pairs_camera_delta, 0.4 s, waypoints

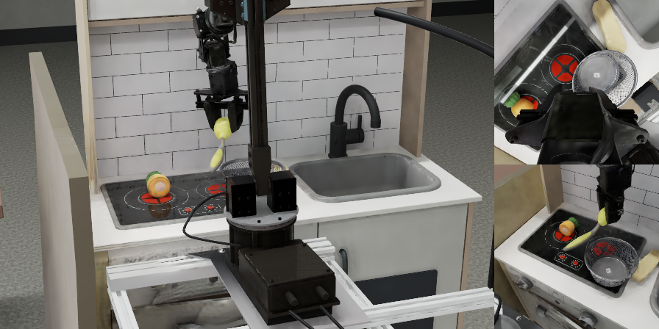R -35 -69 1463, 14 91 38, 89 6 -46, 29. Camera 577, 0 -93 -36

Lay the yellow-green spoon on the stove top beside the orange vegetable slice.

position x=-38 y=+32 z=-25 rotation rx=-10.5 ry=+23.6 rz=+8.5 grip=-29
